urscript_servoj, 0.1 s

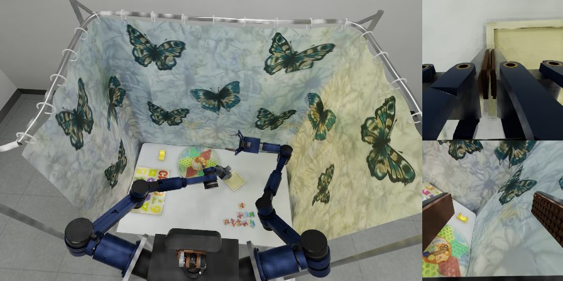R joints 159 -114 -57 24 108 -143, 586 -105 325, 11 99 -2, 75 -7 66, 75. L joints 8 110 -33 -72 39 -31, 540 -148 23, 38 -39 -84, -73 -68 -1, 2. Camera -146 -44 1390, 57 2 -82, 6 -100 2
servoj([2.7747, -1.9912, -1.0006, 0.4183, 1.8848, -2.4926]) # right
rq_move(3) # right
servoj([0.1429, 1.9268, -0.5826, -1.2627, 0.6832, -0.5342]) # left
rq_move(249) # left

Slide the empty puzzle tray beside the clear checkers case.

servoj([2.7735, -1.9972, -1.0026, 0.4176, 1.8847, -2.4912]) # right
rq_move(0) # right
servoj([0.1414, 1.9310, -0.5655, -1.2926, 0.6728, -0.5005]) # left
rq_move(255) # left
